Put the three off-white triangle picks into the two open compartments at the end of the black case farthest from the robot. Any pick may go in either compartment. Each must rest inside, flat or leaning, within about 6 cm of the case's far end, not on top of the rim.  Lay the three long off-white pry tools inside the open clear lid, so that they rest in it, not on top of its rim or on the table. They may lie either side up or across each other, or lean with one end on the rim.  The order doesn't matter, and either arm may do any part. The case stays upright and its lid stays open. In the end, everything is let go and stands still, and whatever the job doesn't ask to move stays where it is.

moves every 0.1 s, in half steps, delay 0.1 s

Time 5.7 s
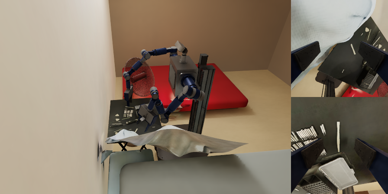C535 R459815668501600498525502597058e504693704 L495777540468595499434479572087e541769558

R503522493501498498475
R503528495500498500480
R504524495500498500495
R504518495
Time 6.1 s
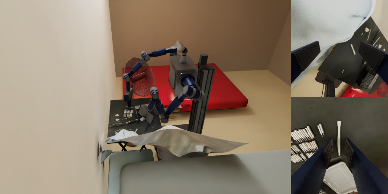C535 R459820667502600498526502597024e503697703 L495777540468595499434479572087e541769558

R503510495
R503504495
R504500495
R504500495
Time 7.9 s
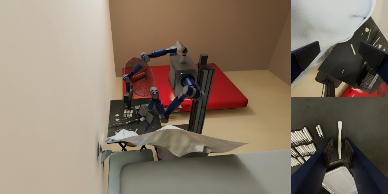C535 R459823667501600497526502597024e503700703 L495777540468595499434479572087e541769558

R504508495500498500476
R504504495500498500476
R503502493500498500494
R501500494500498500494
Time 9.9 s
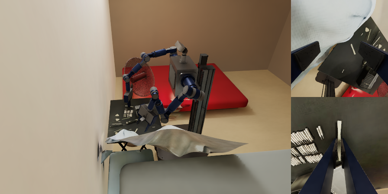C535 R459820667501600498524502597006e504697703 L495777540468595499434479572087e541769558

R581452491499462502494
R612480490499448502494
R619496491499450502494
R610502491499456502494
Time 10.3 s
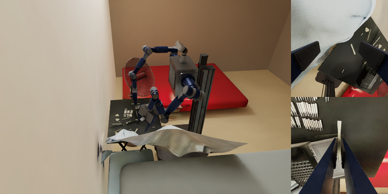C535 R478813666501600497495503600006e508680702 L495777540468595499434479572087e541769558

R585516493500468500494
R558528494500480500494
R532528497500490500494
R512522497
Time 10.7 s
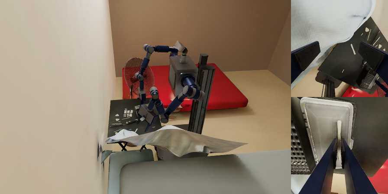C535 R494816665501600497476503597006e512676700 L495777540468595499434479572087e541769558

R504512495500498500514
R503504497500498500511
R503502497
R503500497
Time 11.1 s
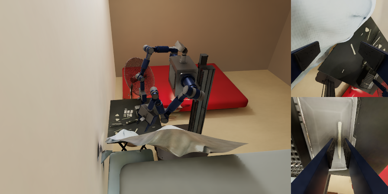C535 R494818665501600497476504597018e511677699 L495777540468595499434479572087e541769558

R502500496
R503502497
R503502497
R503500497
R503500497
R503500497
R503500497
R503502495
R503502495
R503500497
R503500497
R500486496
R498470495
R461468475495490506500
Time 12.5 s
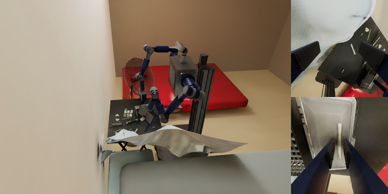C535 R494816664501600497476504597017e511677700 L495777540468595499434479572087e541769558

R423472456490482511500
R399486442485478517510
R389498435483474523510
R387502435484470526509
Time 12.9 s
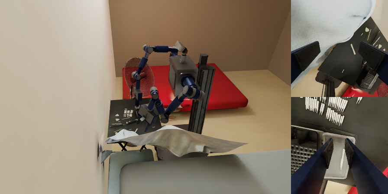C535 R476811655491599488463508592025e509679703 L495777540468595499434479572087e541769558

R384502436483468527507
R387502435483470527509
R389504435485472528507
R396508439488478525506
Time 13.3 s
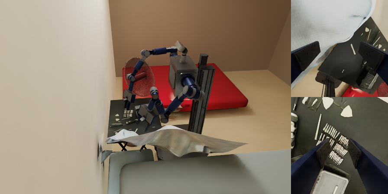C535 R449811641475593471441509580039e503691706 L495777540468595499434479572087e541769558

R404512445493482521505
R437530460496488514500
R467546471497494507500
R490538484
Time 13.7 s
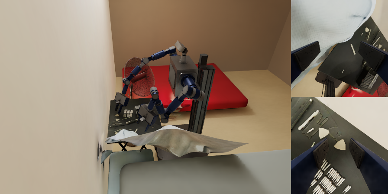C535 R430815632466586463432504573044e501709705 L495777540468595499434479572087e541769558

R503524493
R505512494
R505502494
R504498495
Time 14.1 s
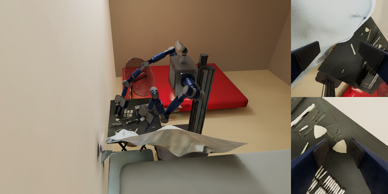C535 R429819631465586463431504572044e502717704 L495777540468595499434479572087e541769558

R504500495
R503502493
R503500493
R504500495
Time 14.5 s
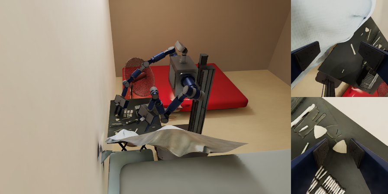C535 R429819631465586463431504572044e502717704 L495777540468595499434479572087e541769558

R504500495
R504500495
R505500494
R505500494
R504500495
R504500495
R503500495
R503500493
R505500494
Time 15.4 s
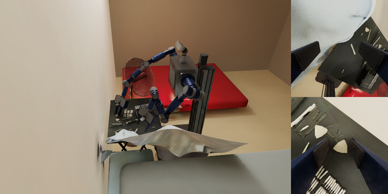C535 R429819631466586463431504572044e502717704 L495777540468595499434479572087e541769558

R504500495
R504500495
R503506497
R503514499
R503514497
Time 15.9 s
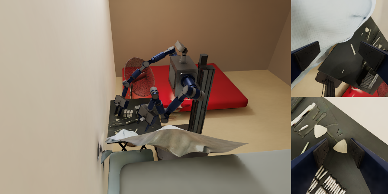C535 R430820631466586463431504572044e502717703 L495777540468595499434479572087e541769558

R504512495
R503508493501498498495
R505504494501498498495
R507504494500498500492
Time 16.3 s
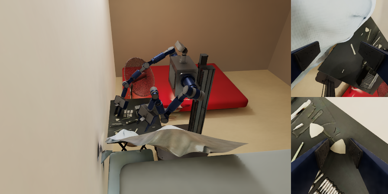C535 R428822632465586463431503572041e503720703 L495777540468595499434479572087e541769558

R505502494500498500492
R505502494500498500492
R507502494500500500492
R507500494500500500495
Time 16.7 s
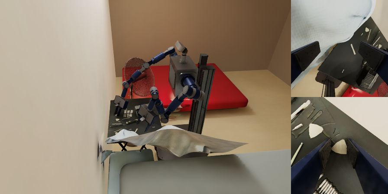C535 R428822632465586463431503572034e503720703 L495777540468595499434479572087e541769558

R507500494501498498495
R507502494501498498506
R505502494
R505502494
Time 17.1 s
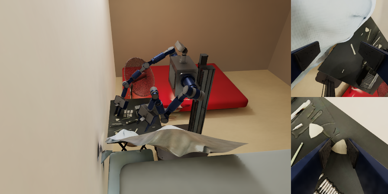C535 R428822632465586463431503572034e503720703 L495777540468595499434479572087e541769558

R507502494
R507502494
R507502494
R507502494
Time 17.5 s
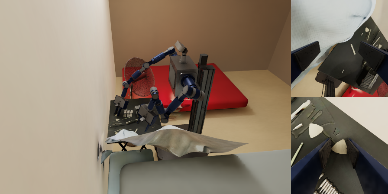C535 R428822632465586463431503572034e503719703 L495777540468595499434479572087e541769558

R507488494500498500508
R507474494
R532458497503500497500
R557442500505500494500
R589452504510500489500
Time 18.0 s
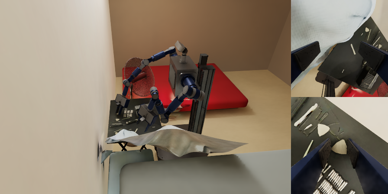C535 R434816632467587464432505573034e502709704 L495777540468595499434479572087e541769558

R611468507514504484500
R625476505517504482500
R621476505519504482500
R615478505516502485500
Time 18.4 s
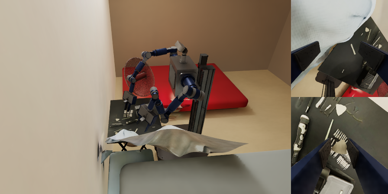C535 R457809634477594475436505577034e507689699 L495777540468595499434479572087e541769558

R610482505515502487500
R589488504511500490500
R572494502507498494500
R546506501
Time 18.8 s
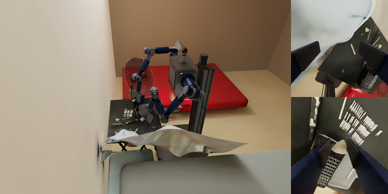C535 R478806636486598484439504579034e514679693 L495777540468595499434479572087e541769558

R521512497
R511510496
R506504496
R503500497
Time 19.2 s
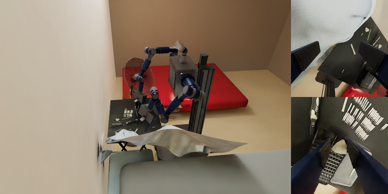C535 R482807636486598485439504579034e516678692 L495777540468595499434479572087e541769558

R503500497
R504500495
R506500496
R505502498
R503502497
R504500495
R504500495
R503502497
R503502497
R503500497
R506506496501498498490
R507514494
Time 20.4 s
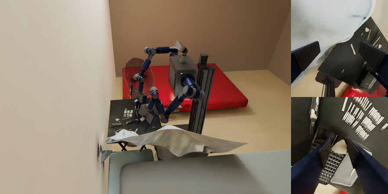C535 R483808636487598485439504579034e516678692 L495777540468595499434479572087e541769558

R505514494
R504512495
R504508495500498500514
R504502495500498500513
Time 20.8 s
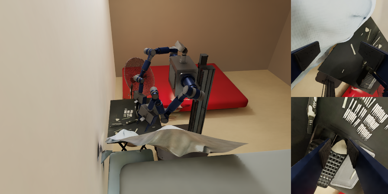C535 R483810636487598485439504579037e515680691 L495777540468595499434479572087e541769558

R504500495502498501505
R503500497
R505502498
R505502498
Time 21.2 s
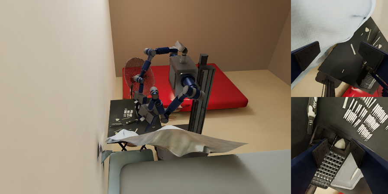C535 R483810636487598486439503579046e515680691 L495777540468595499434479572087e541769559

R504500495
R504500495
R504500495
R503500497
R503500497
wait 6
R499488502 L490500513500502500500
R497474505 L479502526499504502500
R481466537 L455510554497512503495
R462464568 L433518579494520504495
R446474592 L421524594493528506492
